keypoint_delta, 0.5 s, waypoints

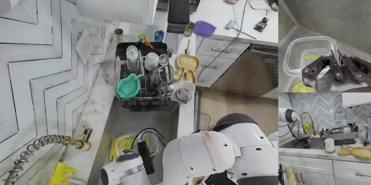R 79 877 40, 63 72 28, 31 10 -95, 14. Camera 765, 0 89 45, 100 0 0

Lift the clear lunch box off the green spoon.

R514417377463546402464526435
